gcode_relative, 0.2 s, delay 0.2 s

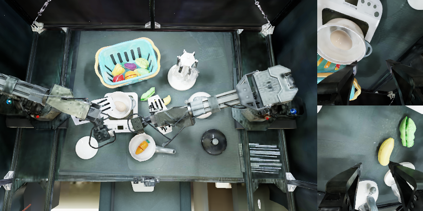R -28 -43 85, 29 0 -96, 89 36 27, 49. L -27 206 141, 21 10 -97, -43 90 0, 53. Camera -197 -25 908, 23 -1 -97, 0 -100 1

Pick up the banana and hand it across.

T1 G91 G1 X6.3 Y1.1 Z-5.7 A0.2 B0.2 C0.3 S49.0
T2 G91 G1 X0.4 Y-0.3 Z-0.2 A0.2 B0.0 C-0.1 S52.4
